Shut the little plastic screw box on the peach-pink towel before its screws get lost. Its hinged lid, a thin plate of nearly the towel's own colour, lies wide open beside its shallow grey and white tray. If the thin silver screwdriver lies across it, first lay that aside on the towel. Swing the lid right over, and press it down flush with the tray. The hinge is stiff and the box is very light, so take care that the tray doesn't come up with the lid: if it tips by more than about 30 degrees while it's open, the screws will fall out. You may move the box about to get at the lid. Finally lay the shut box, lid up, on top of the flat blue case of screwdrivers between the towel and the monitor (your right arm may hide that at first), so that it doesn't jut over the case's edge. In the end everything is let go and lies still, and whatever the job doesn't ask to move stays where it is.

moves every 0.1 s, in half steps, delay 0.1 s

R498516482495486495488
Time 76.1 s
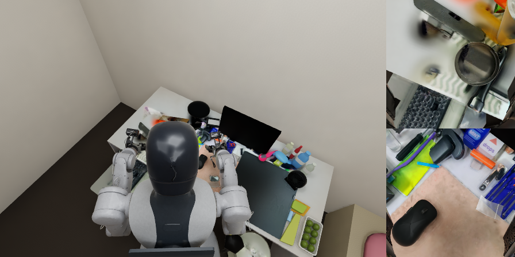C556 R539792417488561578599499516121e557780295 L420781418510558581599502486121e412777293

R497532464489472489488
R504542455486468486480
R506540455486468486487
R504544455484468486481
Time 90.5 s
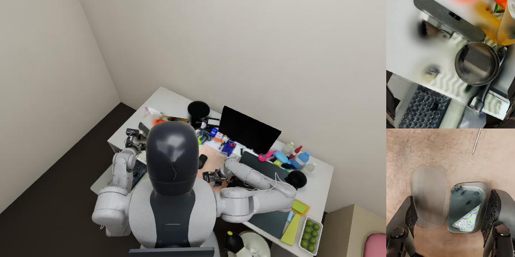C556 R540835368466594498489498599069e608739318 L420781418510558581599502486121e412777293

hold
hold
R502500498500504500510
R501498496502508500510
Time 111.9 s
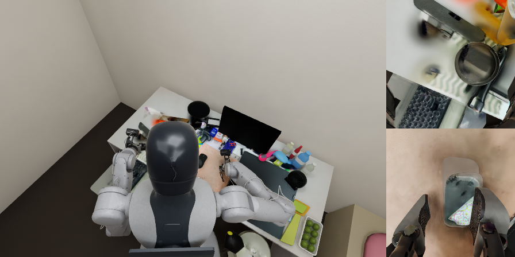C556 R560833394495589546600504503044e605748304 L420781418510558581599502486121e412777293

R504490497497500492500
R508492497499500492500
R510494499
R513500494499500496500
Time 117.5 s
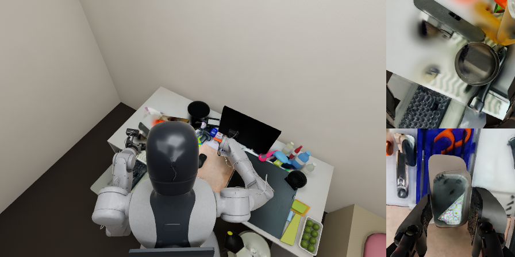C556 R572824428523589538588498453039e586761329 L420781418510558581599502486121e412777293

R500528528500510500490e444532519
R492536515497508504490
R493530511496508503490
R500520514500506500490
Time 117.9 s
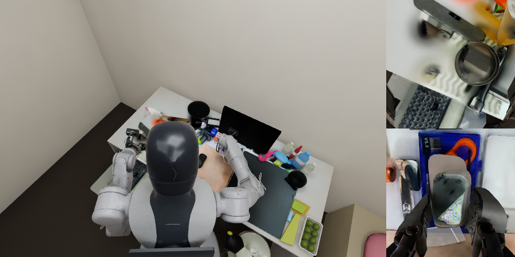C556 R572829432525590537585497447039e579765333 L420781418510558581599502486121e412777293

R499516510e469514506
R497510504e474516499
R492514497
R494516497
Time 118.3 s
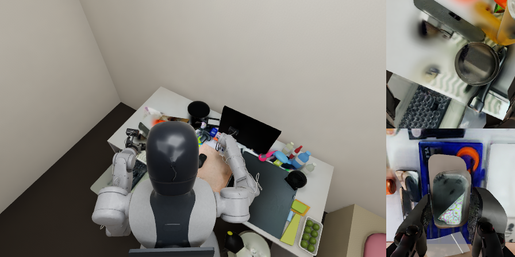C556 R572831434526589537584498446039e574767334 L420781418510558581599502486121e412777293

R498518498
R498514498e479512497
R497512496e477514495
R493514495
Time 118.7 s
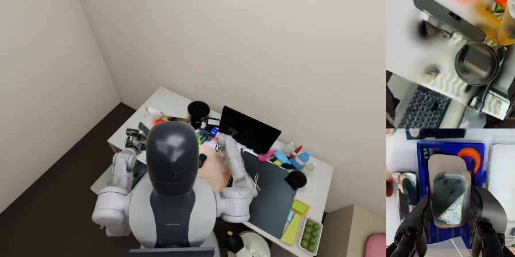C556 R573832435527589537584497446039e572768334 L420781418510558581599502486121e412777293

R494512497
R498506498
R497506496
R497506496
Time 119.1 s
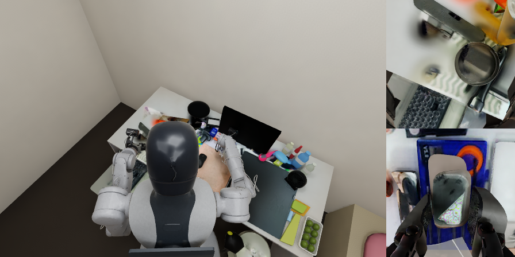C556 R572833435526589537584498446039e570769334 L420781418510558581599502486121e412777293

R497506496
R497506496
R497506496
R497506496
R497506496
R497506496
R497506496
R497506496
R497506496
R500504498498502502514
R500502500
R502500498498500500505
R502498498
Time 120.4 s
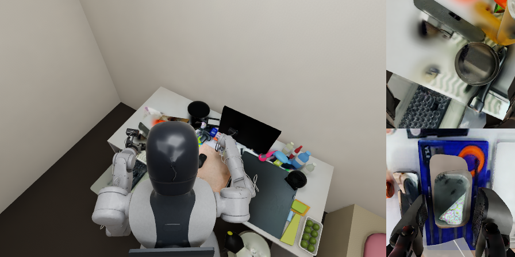C556 R572833435526590536584498445050e570769334 L420781418510558581599502486121e412777293

R502486498e489506495
R500476500e489506495
R492444499506500501500
R492416497512500496500
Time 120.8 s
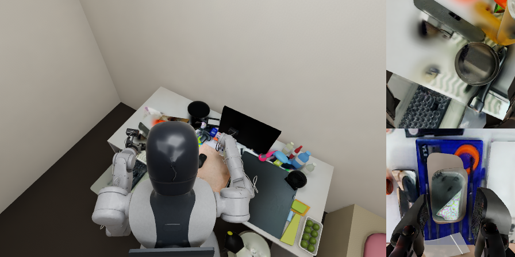C556 R572829433526590536584498445047e570770332 L420781418510558581599502486121e412777293

R495412491521500487500
R489424481526498484500e499524448
R480438472526498484500e484532438
R476444471526500486500
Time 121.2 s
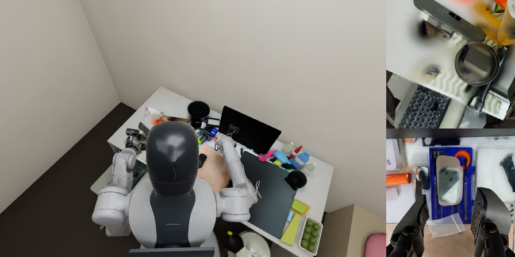C556 R571813431535579550583498445047e572772326 L420781418510558581599502486121e412777293

R484468482515500492500
R491490493e492508485
R500496500e491506495
R498496500
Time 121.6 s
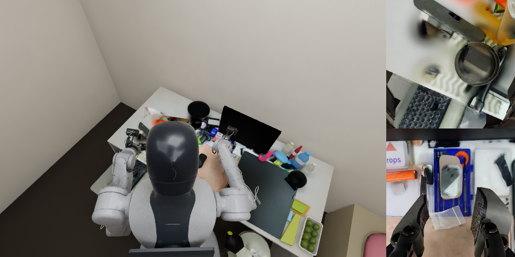C556 R569809429538575555583498445047e570775320 L420781418510558581599502486121e412777293

hold
R500496502
hold
hold
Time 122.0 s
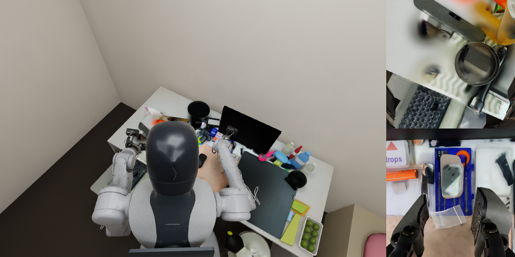C556 R569809429537575555583499445047e570775320 L420781418510558581599502486121e412777293

hold
hold
hold
hold
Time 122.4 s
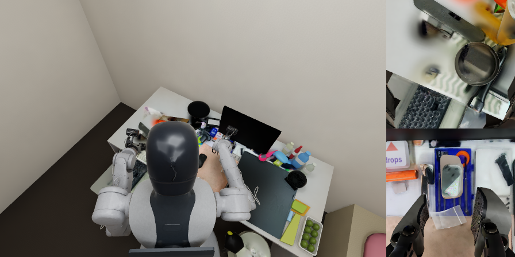C556 R569809429537575555583499445047e570775320 L420781418510558581599502486121e412777293

hold
hold
hold
hold
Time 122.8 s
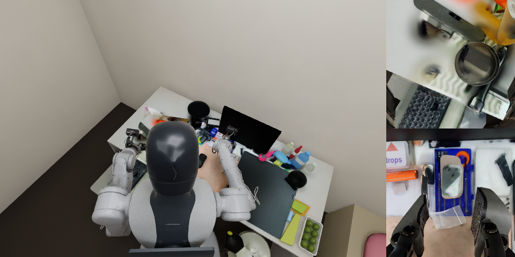C556 R569809429537575555583499445047e570775320 L420781418510558581599502486121e412777293

hold
hold
hold
hold
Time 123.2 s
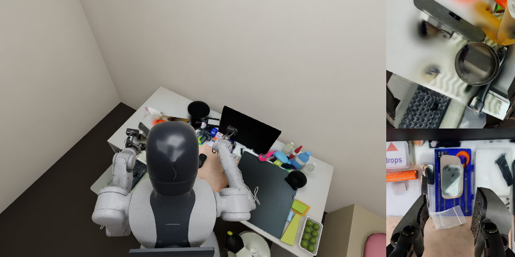C556 R569809429537575555583499445047e570775320 L420781418510558581599502486121e412777293

done
